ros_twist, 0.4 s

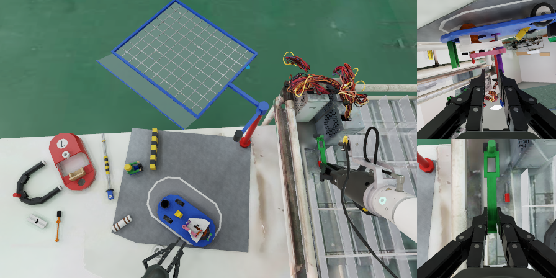R 628 -328 236, 48 -2 -88, 3 -100 4, 12. L 412 75 91, 79 -52 -33, 59 79 16, 17. Camera 447 23 918, 34 -3 -94, 3 -100 4

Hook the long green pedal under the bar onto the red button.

right_twist: {linear: {x: -0.059, y: 0.109, z: 0.060}, angular: {x: -0.06, y: 0.14, z: 0.36}}
right_gripper: {position: 0.000}
left_twist: {linear: {x: 0.011, y: -0.004, z: 0.015}, angular: {x: 0.34, y: -0.26, z: -0.16}}
left_gripper: {position: 0.017}
